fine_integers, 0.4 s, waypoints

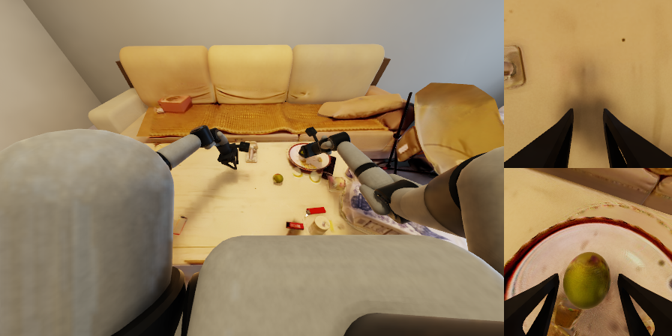R 683 -239 55, 62 26 -74, 39 -92 1, 67. L 546 142 86, -4 -36 -93, -99 14 -1, 33. Base. Camera 63 61 565, 69 0 -72, 0 -100 -1
68282,-23924,5498,-27548,-5638,-10591,6705,54576,14174,8615,18655,-21510,3530,3274,0,0,0

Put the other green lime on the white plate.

66805,-21405,10779,-27130,-6569,-10360,6872,54570,14156,8611,18641,-21513,3524,3416,-12,0,-3
